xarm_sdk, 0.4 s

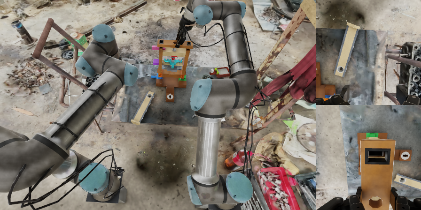R 745 -34 332, 1 26 -97, -100 1 -1, 49. L 488 270 303, 20 0 -98, -3 100 -1, 82. Camera -135 47 1015, 54 1 -84, 6 -100 2
right.set_servo_cartesian([745.1, -33.9, 331.7, -179.7, 15.0, -90.4])
right.set_gripper_position(471)
left.set_servo_cartesian([488.0, 269.8, 303.3, -179.6, 11.7, -178.2])
left.set_gripper_position(799)

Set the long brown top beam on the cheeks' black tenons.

right.set_servo_cartesian([744.8, -34.4, 325.6, -179.7, 15.0, -90.4])
right.set_gripper_position(76)
left.set_servo_cartesian([487.9, 269.8, 303.2, -179.6, 11.6, -178.2])
